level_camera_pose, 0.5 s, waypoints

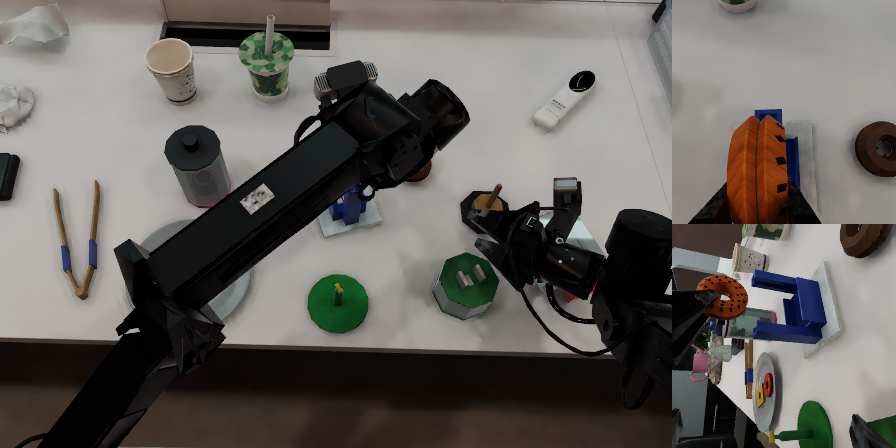R 197 605 310, -77 29 57, 34 94 -1, 83. L 26 579 420, -21 76 62, 95 0 32, 26. Camera 737, 2 88 47, 100 -2 0
R549651327423529557534594499083 L506645355479576562595500532026

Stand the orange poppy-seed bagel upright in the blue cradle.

R561653322439544566510586451084 L506645355479576562595500532021
